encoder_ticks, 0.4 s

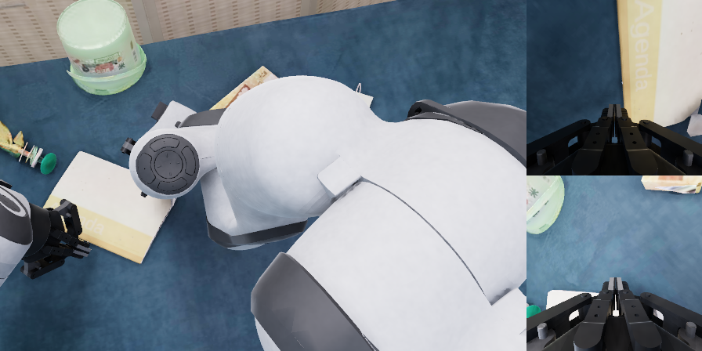R joints 39 35 -15 -115 -63 181 85, 586 92 58, 51 13 -85, -50 -76 -42, 1. L joints 11 13 -8 -143 -40 151 -54, 459 235 54, 3 -34 -94, 74 -63 25, 1. Camera 119 3 859, 45 -10 -89, -21 -98 0
2492,2447,1877,738,1337,4106,3014,1,2172,2193,1952,419,1593,3763,1434,1

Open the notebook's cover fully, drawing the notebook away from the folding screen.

2543,2486,1815,766,1302,4148,3061,0,2173,2212,1953,430,1578,3763,1406,0
